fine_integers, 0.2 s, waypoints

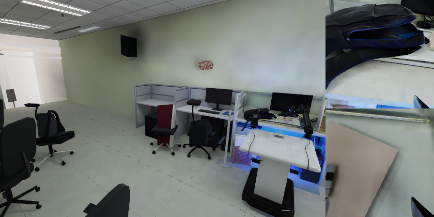R 599 -137 138, 76 4 -65, 5 -100 0, 85. L 243 299 167, 98 -3 -19, 1 -98 20, 88. Camera -2638 73 901, 79 56 -24, 58 -82 0
59929,-13702,13810,-28243,-736,-13110,8470,24301,29855,16651,23096,1958,18963,8780

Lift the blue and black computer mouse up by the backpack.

59193,-17264,14352,-28153,-824,-13048,8576,24302,29858,16665,23094,1956,18970,8780
